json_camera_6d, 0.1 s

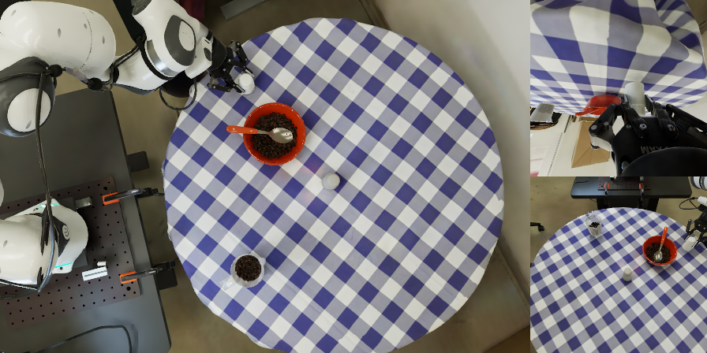R -52 -245 1296, 59 37 72, 48 -87 5, 39. Camera 1332, 0 -6 -100
{"arm": {"position": [-0.052, -0.245, 1.296], "rotation": [-0.652, -0.316, 0.689, 0.481, -0.875, 0.054], "gripper": 0.039}}

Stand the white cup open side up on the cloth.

{"arm": {"position": [-0.054, -0.243, 1.279], "rotation": [-0.677, -0.333, 0.656, 0.482, -0.875, 0.053], "gripper": 0.000}}
